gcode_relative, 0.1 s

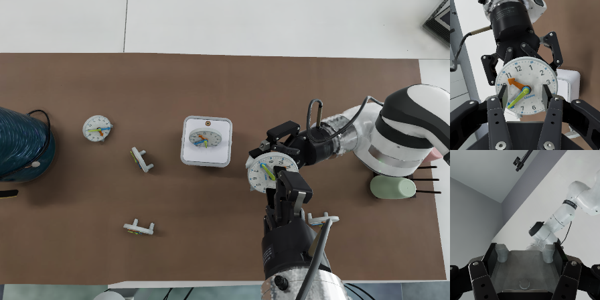R 487 -59 343, -38 91 19, -76 -19 -62, 69. L 462 -88 384, 66 -5 -75, -74 14 -66, 50. Camera 467 7 765, 14 -1 -99, 0 -100 1

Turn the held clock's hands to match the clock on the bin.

T1 G91 G1 X0.0 Y0.0 Z0.0 A0.0 B0.0 C0.0 S48.3
T2 G91 G1 X0.0 Y0.0 Z0.0 A0.0 B0.0 C0.0 S50.0
